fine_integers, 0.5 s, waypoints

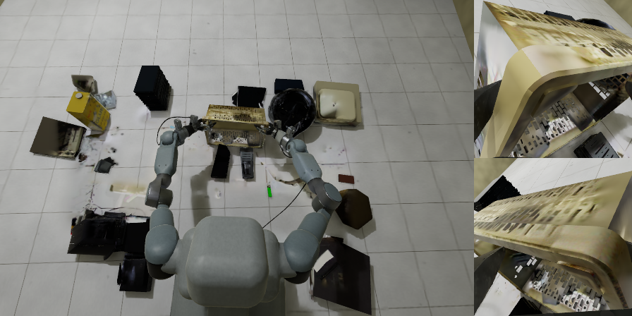R 732 -148 276, 67 66 -34, 48 -73 -49, 101. L 739 158 276, 62 -71 -33, -53 -69 49, 101. Camera 77 -9 1464, 33 0 -94, 4 -100 2
73176,-14790,27629,-20993,-2442,-11730,10140,73923,15848,27578,20652,-3217,11307,10140

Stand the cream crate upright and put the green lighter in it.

70218,-17698,27544,-20952,-2522,-11655,10138,70831,19090,27237,20418,-1995,11071,10140
